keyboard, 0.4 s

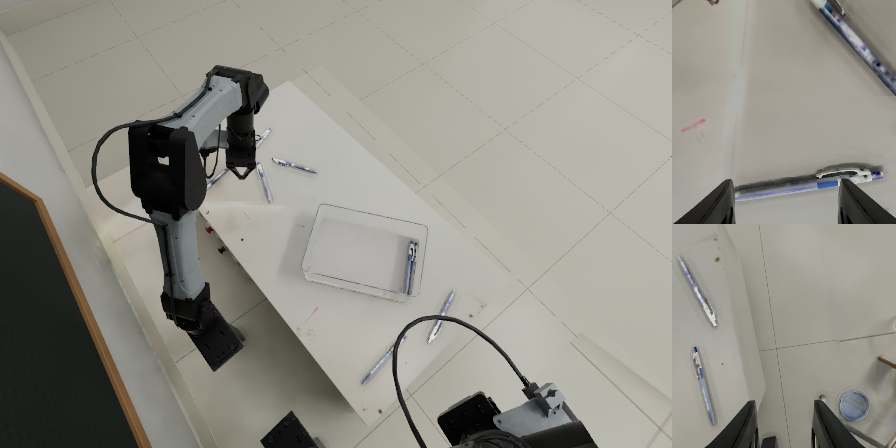R 204 531 -42, 40 89 22, 50 -2 -87, 28. L -240 714 507, -22 97 -11, -15 8 99, 52. Camera 809, 0 90 44, 100 0 0

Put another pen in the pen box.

L> a41 f14 w23 q6 j1
